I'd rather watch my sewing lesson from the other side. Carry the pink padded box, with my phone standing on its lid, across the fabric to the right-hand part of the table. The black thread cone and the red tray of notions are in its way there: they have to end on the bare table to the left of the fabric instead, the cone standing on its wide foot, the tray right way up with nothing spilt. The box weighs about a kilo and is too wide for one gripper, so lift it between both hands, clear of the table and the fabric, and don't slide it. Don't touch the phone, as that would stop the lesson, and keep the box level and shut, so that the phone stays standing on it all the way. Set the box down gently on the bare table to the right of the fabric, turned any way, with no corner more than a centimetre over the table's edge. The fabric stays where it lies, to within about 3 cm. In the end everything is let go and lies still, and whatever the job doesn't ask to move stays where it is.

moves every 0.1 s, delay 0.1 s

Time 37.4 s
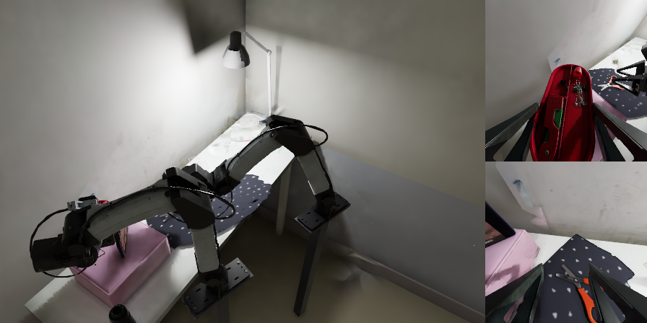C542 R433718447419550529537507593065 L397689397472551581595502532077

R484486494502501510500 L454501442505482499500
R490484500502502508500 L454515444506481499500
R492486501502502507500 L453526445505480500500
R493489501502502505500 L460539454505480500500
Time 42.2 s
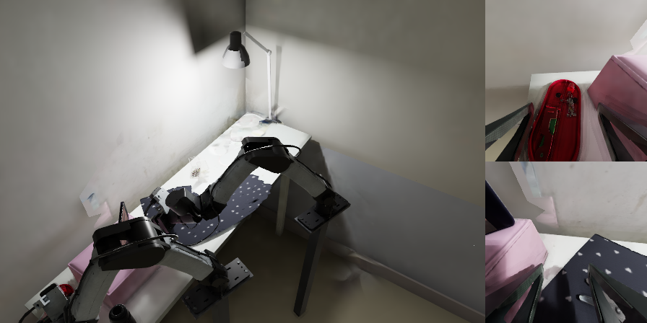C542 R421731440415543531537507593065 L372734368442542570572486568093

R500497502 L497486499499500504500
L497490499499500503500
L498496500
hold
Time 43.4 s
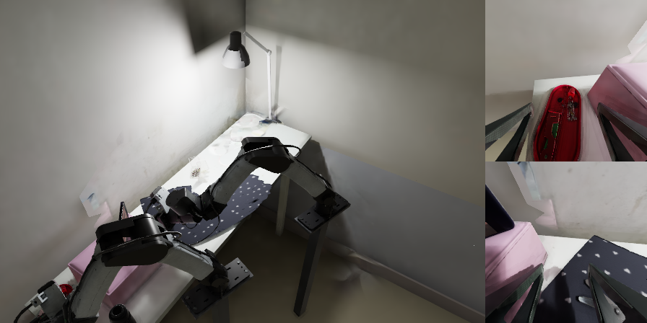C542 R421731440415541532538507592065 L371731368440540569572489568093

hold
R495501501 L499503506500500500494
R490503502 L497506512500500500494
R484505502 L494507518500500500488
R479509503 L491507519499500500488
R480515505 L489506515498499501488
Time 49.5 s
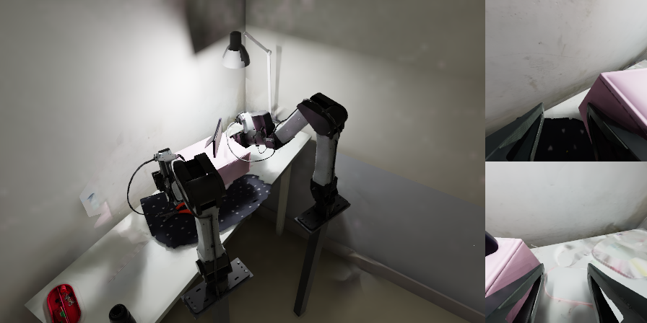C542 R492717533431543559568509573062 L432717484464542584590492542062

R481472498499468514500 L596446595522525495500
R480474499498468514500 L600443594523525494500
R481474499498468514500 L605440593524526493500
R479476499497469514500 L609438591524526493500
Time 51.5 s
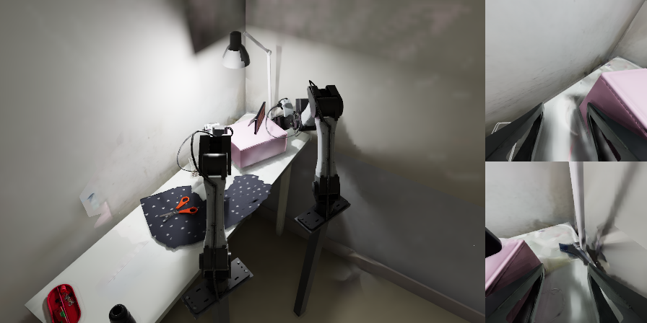C542 R535730578439542568577510563062 L469731539477543587595492529062

R430508450494467514500 L592444526528524490500
R431508449492467513500 L593441525527524490500
R432508448490468512500 L593439525527525490500
R432508448490468512500 L593439525527525490500
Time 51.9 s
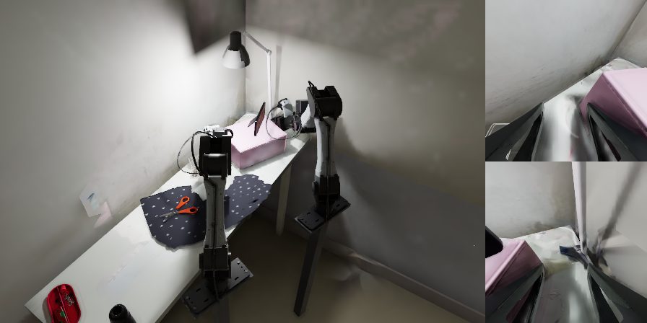C542 R535730579437538568576508565062 L469733539476542588595491530062

R432508448490468512500 L593439525527525490500
R432509448490468512500 L593439525527525490500
R432509448490468512500 L593439525527525490500
R432508448490468512500 L593439525527525491500
R434516445487469511500 L592453522522525491500
R435523443485469510500 L592468519518525492500
R436528442483470509500 L591478517514525493500
R437533440481471507500 L590488514510525493500
R447528451483476506500 L573487513508520495500
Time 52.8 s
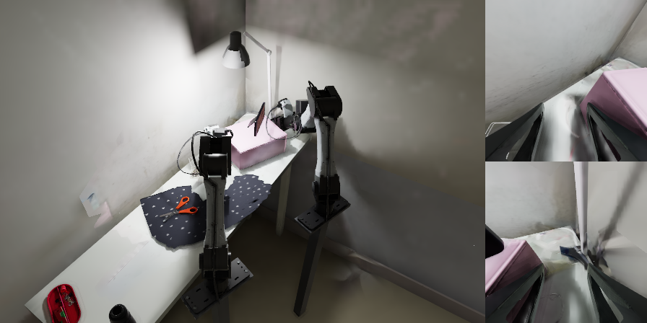C542 R534730579437537568575508566062 L469733539476542588595490530062

R457522461486480505500 L556487512506516497500
R467518470488485503500 L540489510505512498500
R477514479490489502500 L525491508503507500500
R488509487492494501500 L509493504501503501500
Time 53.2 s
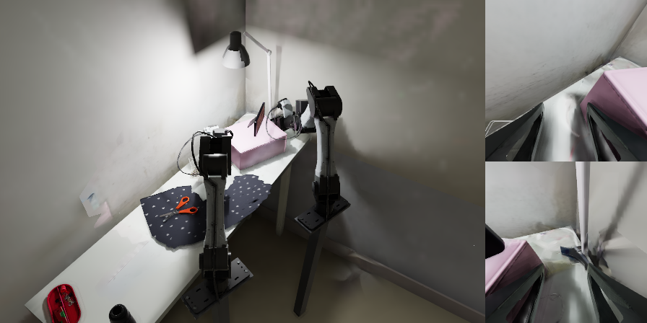C542 R534730578437537568575507566062 L468734539476542587595489531062

R498504495494498499500 L494494501500498503500
R503501497495498499500 L490490498500498503500
R506496500495497500500 L486486495
R508489501497497500500 L484480492
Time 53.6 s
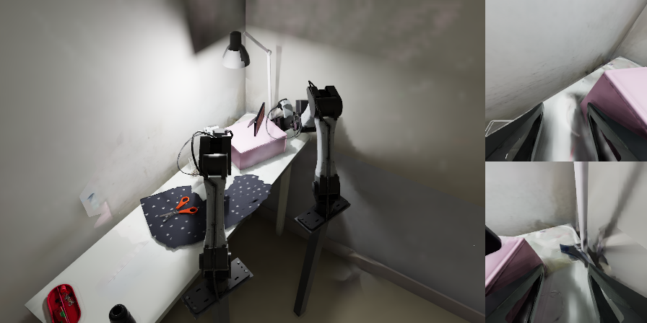C542 R535731578437540567575509565063 L469734539476543587595490531063

R510482502498496501500 L485475491
R511473497500496501500 L487469488502498503500
R511468492501496501500 L490467485502498503500
R511462483501496501500 L498462479501498503500
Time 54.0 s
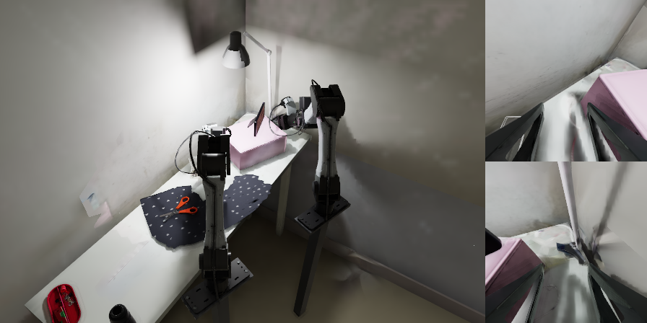C542 R539727578438542566576510565063 L468729535477543587595490530063

R512461474499496501500 L504458476501498502500
R514463467498496501500 L507454473501497502500
R515465465497495501500 L510454472501497502500
R513472467496495501500 L509461474500497502500
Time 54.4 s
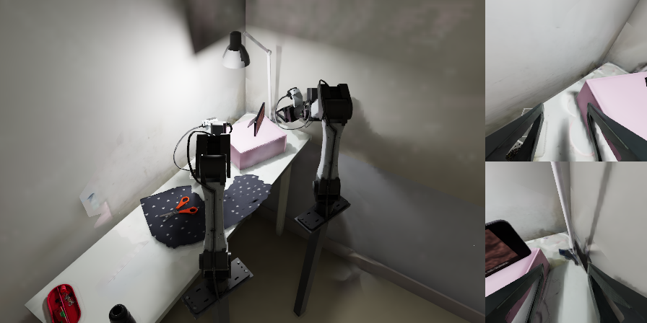C542 R544712573438539568576507565063 L470716527479542588595490528063

R510479470495495501500 L504469476500496502500
R503492477494495501500 L497484484499495502500
R499503483494495502500 L492495491498494502500
R496508488494496502500 L491502496498495502500
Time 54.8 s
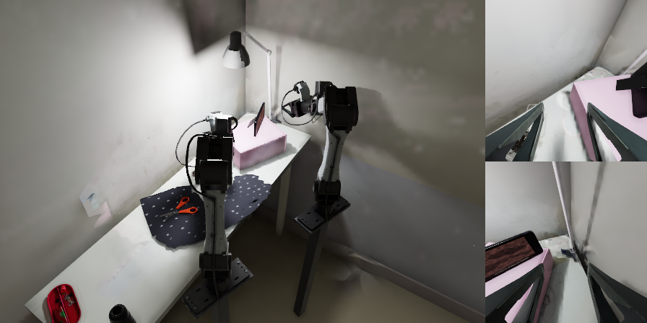C542 R548703567438539568576507565063 L474706521480541589596489527063

R497508491495496502500 L491502498499495502500
R497504493497496501500 L492499499500495502500
R497503494498496501500 L492499499500495502500
R498502496498497501500 L493499499500496502500
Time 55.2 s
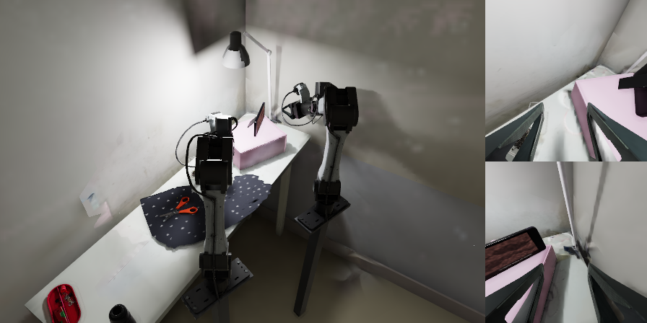C542 R548705565437541566574509566063 L473706521478543588595490529063

R499501498 L495498500501497502500
L497498501
L499499501
R500498501
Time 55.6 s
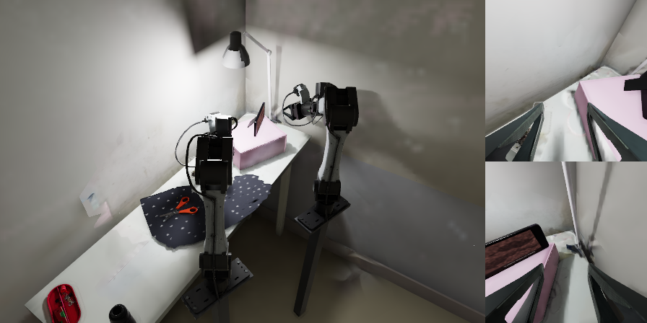C542 R547705564435541563573511568063 L472706520474542587594492532063

R500498502 L501499502
R501498502 L501499502
R501498502 L501499502
R501498502
R500498502
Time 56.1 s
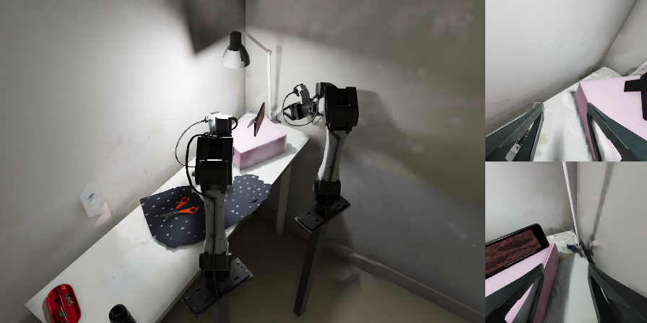C542 R547705564435542563573511568063 L472706520474542587594492532063

R500498502
hold
hold
L501502500
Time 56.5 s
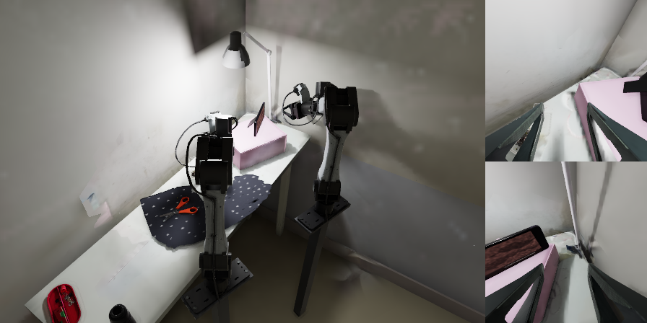C542 R547705564435541564573511568063 L472705521474541587594492532063

L501502500
L500502500
L500502500
L500502500
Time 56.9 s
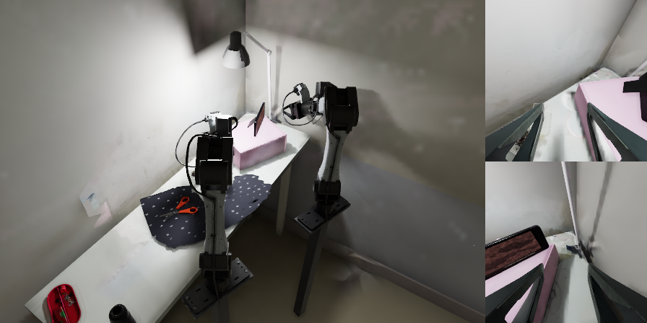C542 R547705564435541564573511568063 L472705521474541587594492532063

L500502500
hold
L500502500
hold
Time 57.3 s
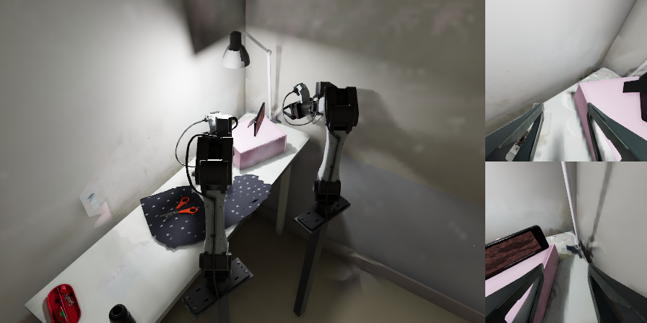C542 R547705564435541564573511568063 L472705521474541587594492532063

hold
hold
hold
hold
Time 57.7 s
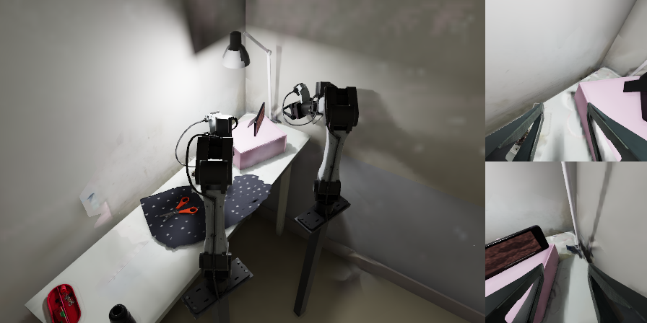C542 R547705564435541564573511568063 L472706521474541587594492532063

done
